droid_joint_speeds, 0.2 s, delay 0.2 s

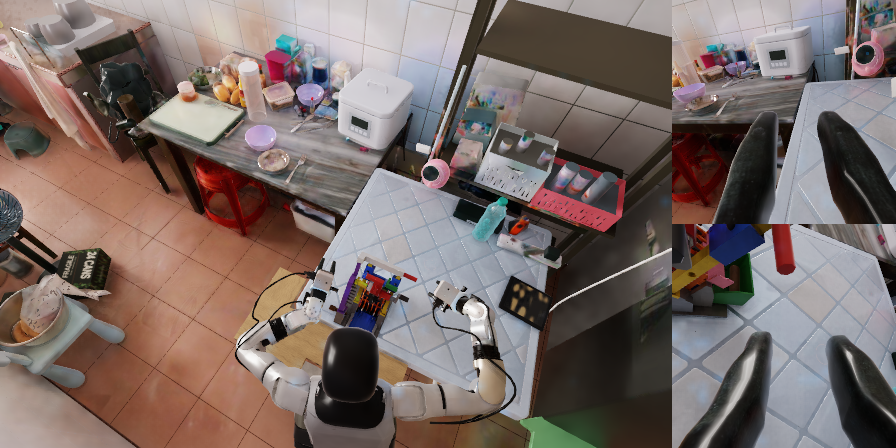R joints -25 -85 6 6 42 5 50, 331 -249 217, 67 50 -56, 74 -49 46, 31. L joints -55 62 -51 -23 -59 8 47, 388 85 235, 98 -21 3, -20 -96 -17, 24. Camera -139 36 1199, 57 3 -82, 8 -100 2

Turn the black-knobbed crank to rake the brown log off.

[-0.01, 0.00, 0.02, 0.01, 0.01, 0.03, 0.02, 0.62, 0.01, -0.01, -0.01, 0.01, 0.01, -0.01, 0.00, 0.69]
